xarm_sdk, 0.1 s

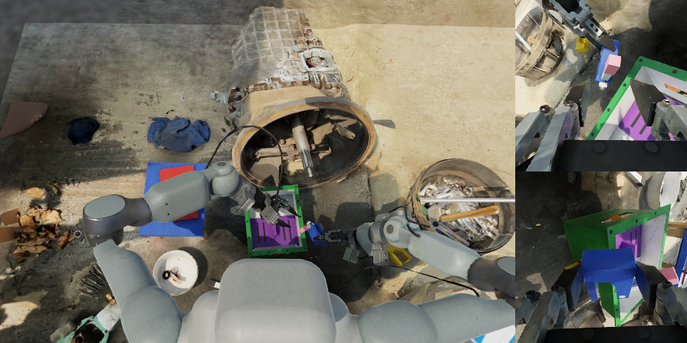R 315 -182 213, 7 71 -70, -3 71 71, 52. L 363 -84 277, -26 -75 -61, -63 61 -49, 45. Camera 7 17 1583, 38 1 -93, 2 -100 -1
right.set_servo_cartesian([315.3, -181.6, 212.7, 134.9, 4.0, 178.1])
right.set_gripper_position(436)
left.set_servo_cartesian([363.4, -84.2, 277.2, -141.5, -38.7, -160.8])
left.set_gripper_position(375)

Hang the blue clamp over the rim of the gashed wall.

right.set_servo_cartesian([324.0, -171.0, 219.5, 130.9, 5.3, 181.8])
right.set_gripper_position(94)
left.set_servo_cartesian([363.5, -84.1, 277.3, -141.5, -38.7, -160.7])
left.set_gripper_position(380)
